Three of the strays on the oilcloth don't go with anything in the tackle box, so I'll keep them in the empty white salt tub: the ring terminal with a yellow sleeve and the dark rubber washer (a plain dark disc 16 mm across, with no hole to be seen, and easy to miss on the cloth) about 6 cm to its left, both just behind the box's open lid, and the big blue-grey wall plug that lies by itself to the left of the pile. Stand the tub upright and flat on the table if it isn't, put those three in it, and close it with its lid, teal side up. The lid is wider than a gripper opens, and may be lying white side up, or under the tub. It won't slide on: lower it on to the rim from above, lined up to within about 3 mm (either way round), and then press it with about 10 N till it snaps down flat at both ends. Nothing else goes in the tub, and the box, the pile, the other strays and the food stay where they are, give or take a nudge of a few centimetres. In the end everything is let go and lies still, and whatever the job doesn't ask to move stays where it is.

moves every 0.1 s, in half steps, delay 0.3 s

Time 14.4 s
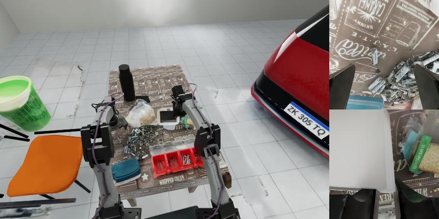C548 R529697409500589545600498506018 L436705381491598520577494564087

R496476515510500503490 L488500501498494504500
R496478515510500503490 L488502501497494502500
R496478515510500503490 L490502500
R495478514510500503490 L492502499
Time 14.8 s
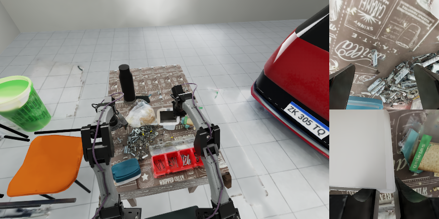C548 R529697409500589545600498506018 L435705382491597520576494565087

R495478514510500503490 L498502497
R495478514510500503490
R495480514508500501490
R497480510507500503490 L504500495
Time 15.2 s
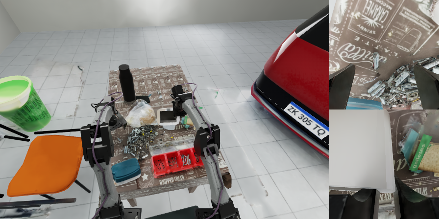C548 R529697409499589545600498506018 L434705382489597521574494567087

R499482508506500501490 L503500493
R500492503 L504500495
R500494500 L502500496
R502496499
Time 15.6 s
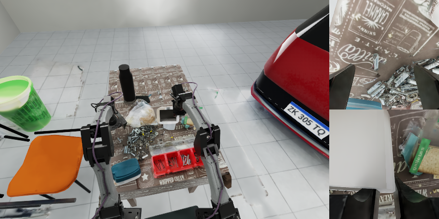C548 R529695411499588548600498506018 L434705383489597520574494567087

R500496500
R502496499
hold
hold
